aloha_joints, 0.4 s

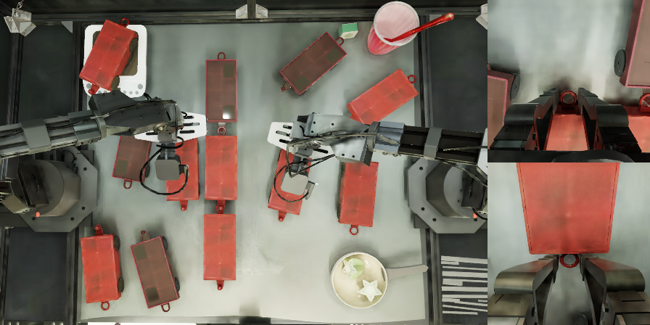R joints -16 13 22 -1 54 -90, 104 -113 38, 0 2 -100, 24 97 2, 20. L joints 21 6 31 1 53 110, 137 164 35, 0 -1 -100, 5 -100 0, 21. Camera 2 -6 850, 7 3 -100, 0 -100 -3
[0.375, 0.113, 0.545, 0.021, 0.923, 1.925, 0.38, -0.272, 0.225, 0.389, -0.018, 0.951, -1.569, 0.36]

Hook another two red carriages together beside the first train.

[0.370, 0.053, 0.498, 0.022, 1.032, 1.922, 0.00, -0.272, 0.225, 0.389, -0.018, 0.951, -1.568, 0.00]
